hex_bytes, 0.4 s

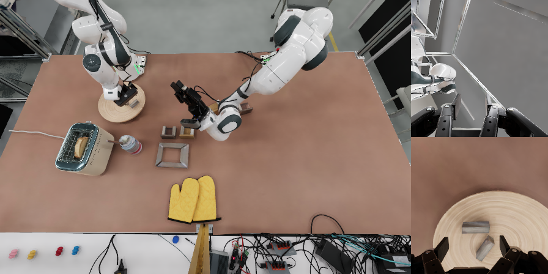R -469 835 558, -5 99 15, -69 8 -72, 84. L -122 525 419, -58 -74 34, 64 -67 -38, 43. Camera 931, -1 94 35, 100 1 0

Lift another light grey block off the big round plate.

80480491A7F17D480C1057F57FA800800800800815
